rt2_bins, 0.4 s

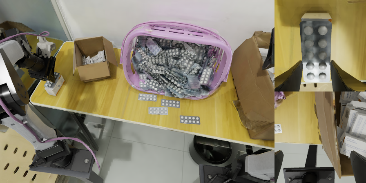R 276 -359 313, 47 -2 -88, -3 -100 1, 87. L 308 465 81, 42 -6 -90, -10 -99 1, 36. Camera -121 17 716, 54 7 -84, 12 -99 0

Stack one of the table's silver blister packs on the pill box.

0 128 128 128 128 128 128 0 128 128 128 128 128 128 161
